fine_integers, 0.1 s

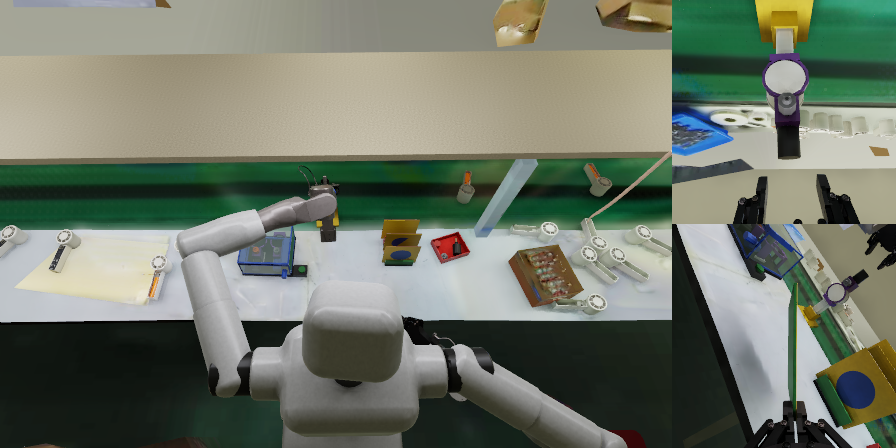R 213 -177 81, 78 57 -27, 56 -43 71, 3. L 603 52 249, 71 3 -70, -7 100 -2, 46. Camera -139 25 1234, 52 -1 -85, -1 -100 0
21320,-17706,8124,18019,16072,18273,267,60256,5219,24860,-864,23426,102,4619

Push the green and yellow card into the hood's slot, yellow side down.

21742,-15971,9360,19944,15907,18682,0,60170,5129,24813,-824,23436,88,4644
